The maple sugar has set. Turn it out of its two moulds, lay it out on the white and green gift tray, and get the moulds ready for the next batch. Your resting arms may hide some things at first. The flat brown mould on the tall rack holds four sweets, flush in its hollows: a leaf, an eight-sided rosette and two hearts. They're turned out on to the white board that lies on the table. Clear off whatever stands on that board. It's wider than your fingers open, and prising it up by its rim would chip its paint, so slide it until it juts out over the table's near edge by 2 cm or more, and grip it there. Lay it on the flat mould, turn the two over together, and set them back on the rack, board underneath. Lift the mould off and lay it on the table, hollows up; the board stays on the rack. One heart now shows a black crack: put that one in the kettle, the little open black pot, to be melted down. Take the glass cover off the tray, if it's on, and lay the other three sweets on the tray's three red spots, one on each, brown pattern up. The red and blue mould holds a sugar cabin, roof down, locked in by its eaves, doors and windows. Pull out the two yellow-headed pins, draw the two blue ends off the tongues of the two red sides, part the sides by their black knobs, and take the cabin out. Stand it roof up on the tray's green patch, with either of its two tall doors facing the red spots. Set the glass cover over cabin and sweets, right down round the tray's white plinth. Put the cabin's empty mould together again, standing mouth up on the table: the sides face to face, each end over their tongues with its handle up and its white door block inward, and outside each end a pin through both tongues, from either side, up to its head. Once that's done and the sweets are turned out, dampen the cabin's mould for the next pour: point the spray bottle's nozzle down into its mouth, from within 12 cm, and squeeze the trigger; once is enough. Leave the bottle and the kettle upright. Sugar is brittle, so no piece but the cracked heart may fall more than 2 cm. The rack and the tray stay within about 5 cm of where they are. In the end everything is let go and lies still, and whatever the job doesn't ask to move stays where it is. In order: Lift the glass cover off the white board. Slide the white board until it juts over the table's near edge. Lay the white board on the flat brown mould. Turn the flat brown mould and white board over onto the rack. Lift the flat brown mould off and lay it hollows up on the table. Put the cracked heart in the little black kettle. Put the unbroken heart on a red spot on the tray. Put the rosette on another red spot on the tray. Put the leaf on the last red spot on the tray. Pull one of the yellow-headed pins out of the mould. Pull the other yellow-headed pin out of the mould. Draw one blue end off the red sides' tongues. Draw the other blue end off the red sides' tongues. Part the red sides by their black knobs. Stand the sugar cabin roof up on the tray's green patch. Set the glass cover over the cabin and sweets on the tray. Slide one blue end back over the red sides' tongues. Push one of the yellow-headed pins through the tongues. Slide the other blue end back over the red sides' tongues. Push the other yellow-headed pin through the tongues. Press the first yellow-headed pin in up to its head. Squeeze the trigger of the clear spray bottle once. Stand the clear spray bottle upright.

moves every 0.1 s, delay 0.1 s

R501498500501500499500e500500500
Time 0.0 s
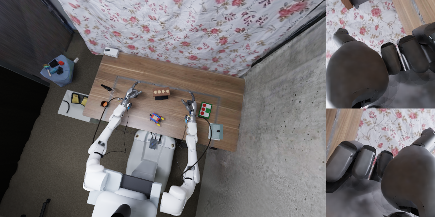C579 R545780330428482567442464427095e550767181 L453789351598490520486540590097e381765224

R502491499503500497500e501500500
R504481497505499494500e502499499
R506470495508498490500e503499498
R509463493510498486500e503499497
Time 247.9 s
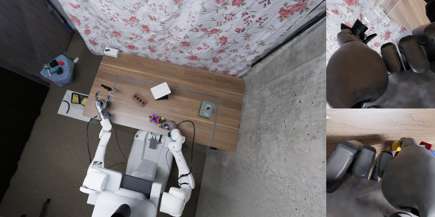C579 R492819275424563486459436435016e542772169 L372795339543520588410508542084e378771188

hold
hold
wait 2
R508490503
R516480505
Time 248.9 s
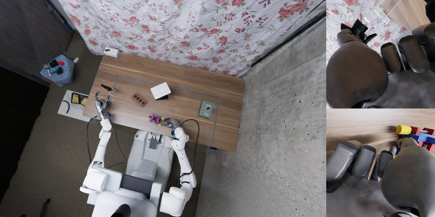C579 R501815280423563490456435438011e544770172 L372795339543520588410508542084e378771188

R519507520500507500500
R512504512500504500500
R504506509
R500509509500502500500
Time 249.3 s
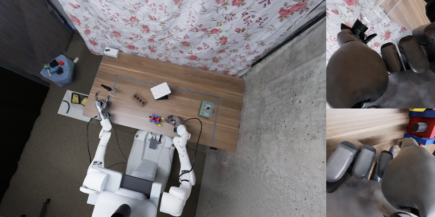C579 R507817287423563496451436441011e543771176 L372795339543520588410508542084e378771188

R498509508
R495507505
R494505504
R493504503
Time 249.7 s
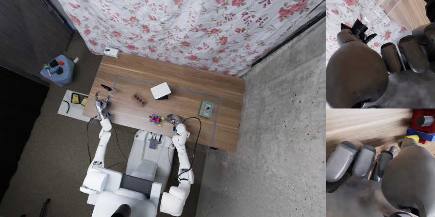C579 R506820290422563497450436442011e541771178 L372795339543520588410508542084e378771188

R494503502
R494502502
R494501503
R495500502
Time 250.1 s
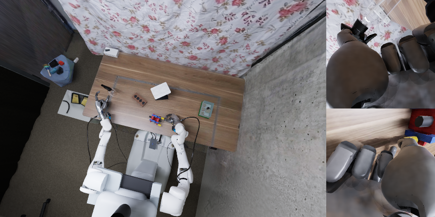C579 R504821291422563497450436442011e539772179 L372795339543520588410508542084e378771188

R498500501
hold
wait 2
R513496495 L504502511
R526491490 L507504521500501500500
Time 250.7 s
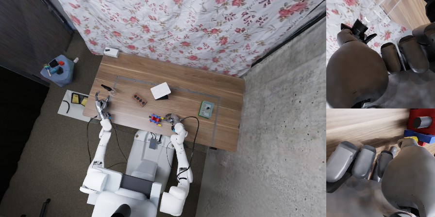C579 R503821291422563497450435442011e540771179 L372796339543520588410508542084e379771189

R534483491 L510503524
R531476494 L510501523
R529473495 L510501521500502500500
R520482498 L506499514
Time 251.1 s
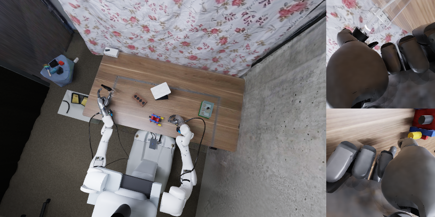C579 R514814287422563496450435442011e546769176 L376798347544521587410509543084e381772196

R520481499 L504498510
R519479496 L504500509
R523477498 L505501509
R519481498 L504500507
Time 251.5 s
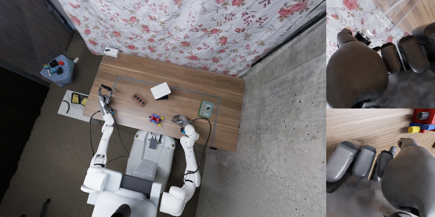C579 R521807286422563496450435442011e551767176 L377799351545521587411509544084e382772200

R511489499 L502499504
R505495500e509494498 L501499502501500500484
Re507496498 L501499501501500500484
L501500500500500500494
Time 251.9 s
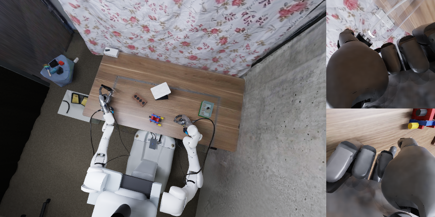C579 R524803286422563497450435442011e555765175 L378798352545520587411509544073e382772202

hold
hold
hold
L500501500500500500489
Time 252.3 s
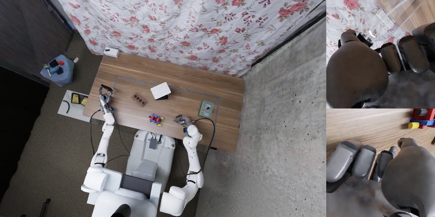C579 R525803286422563497450436442011e555764175 L378798352545520587411509544069e383772202

L500501500500500500489
hold
hold
hold
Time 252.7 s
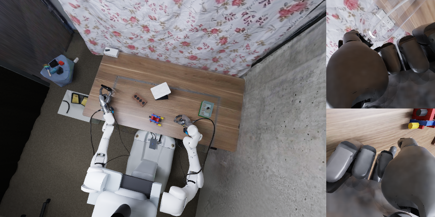C579 R525803286422563497450436442011e555764175 L378798352545520587411509544057e383772202

hold
L500494500
L500489500
L500487500
L498489500
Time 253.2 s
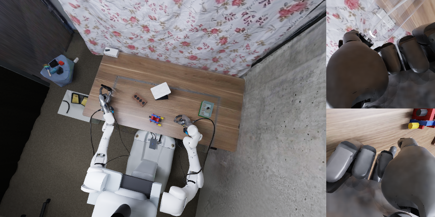C579 R525803286422563497450436442011e556764175 L379796352545520587411509544057e382772201

Re506496499 L498491500
Re507496499 L498490500
L498490500
L498490500
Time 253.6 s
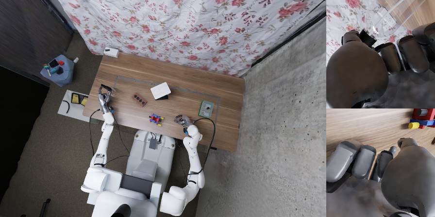C579 R525803286423563497450436442011e557763175 L379793352545520587411509544057e382772200

L498493499
L498496499
L498498500
L498498500
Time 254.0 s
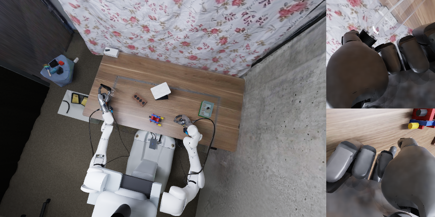C579 R525803286422563497450435442011e557763175 L379791352545520587411509544057e381771200

L498498500
L498498500
hold
hold
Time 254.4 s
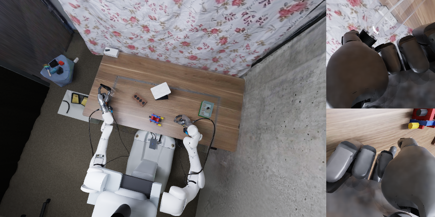C579 R525803286422563497450436442011e557763175 L378791352545520587411509544057e381771199

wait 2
L512496492498501497500
L524493483497502494500
L521495485498502495500
L521497484497502494500
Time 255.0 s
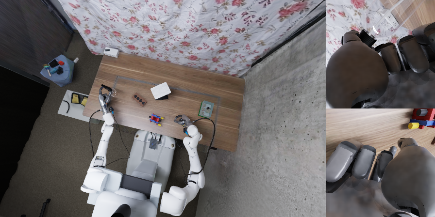C579 R525803286422563497450436442011e557763175 L383788349547520586412513545057e381772195

L526496481495503493500
L531492478496503492500
L520496485498502495500
L520497484497502495500
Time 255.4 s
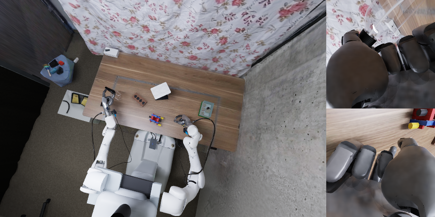C579 R525803286422563497450436442011e557763175 L392786343552519583415523548057e383772189

L524496481496502493500
L531492478496503492500
L520496485497502495500
L519495485497502495500
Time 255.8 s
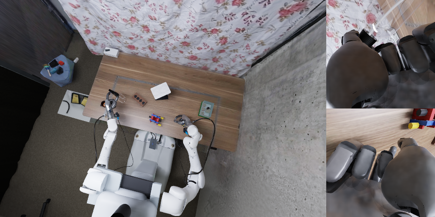C579 R525803286422563497450436442011e557763175 L401783336556519580419533549057e385772183

L524494482496502493500
L531492478496503492500
L520496486498502495500
L519497485497502495500
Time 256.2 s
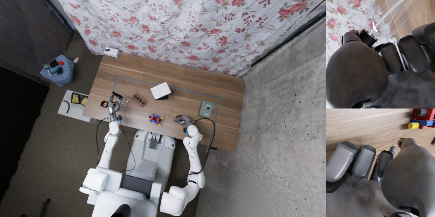C579 R525803286422563497450436442011e557763175 L410781330561517578424541550057e387772178

L524496481496502493500
L532492478496503491500
L520496486497502495500
L519497486497502495500
